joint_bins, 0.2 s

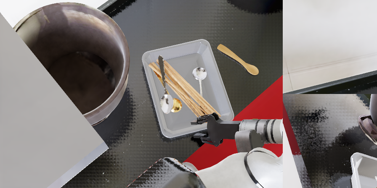R joints -61 114 -85 -113 -93 -70 47, 136 -221 39, 58 45 -68, 81 -39 44, 32. L joints -12 -114 43 114 130 91 -152, 432 321 202, 79 -22 -57, -27 -96 -1, 66. Camera 102 14 944, 23 -19 -96, -64 -77 0

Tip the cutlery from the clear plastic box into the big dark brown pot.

131 124 120 129 126 138 131 132 128 128 128 128 128 128 128 255
